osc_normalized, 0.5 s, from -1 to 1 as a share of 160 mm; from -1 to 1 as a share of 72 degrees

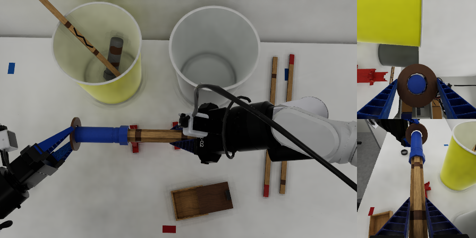R 347 -5 214, 0 82 -57, 100 -1 0, 28. L 350 214 214, 71 -71 1, 0 1 100, 74. Camera 183 -17 1034, 24 0 -97, 1 -100 0

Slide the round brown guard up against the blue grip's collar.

[0.000, 0.000, 0.000, 0.000, 0.000, 0.000, 0.77, 0.001, -0.027, 0.001, 0.000, 0.000, 0.000, -0.17]
